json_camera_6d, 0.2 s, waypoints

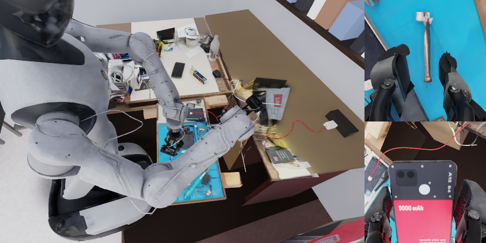R 251 3 842, 29 -3 96, 64 75 -17, 80. L -48 155 974, -7 83 56, -94 -25 24, 32. Camera 927, 0 -56 -83
{"right": {"position": [0.251, 0.003, 0.842], "rotation": [0.718, -0.656, -0.233, 0.635, 0.754, -0.167], "gripper": 0.080}, "left": {"position": [-0.048, 0.155, 0.974], "rotation": [-0.341, 0.505, -0.793, -0.937, -0.250, 0.244], "gripper": 0.032}}

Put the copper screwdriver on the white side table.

{"right": {"position": [0.251, 0.003, 0.842], "rotation": [0.718, -0.656, -0.233, 0.635, 0.754, -0.167], "gripper": 0.060}, "left": {"position": [-0.048, 0.159, 0.978], "rotation": [-0.342, 0.504, -0.793, -0.937, -0.249, 0.245], "gripper": 0.032}}
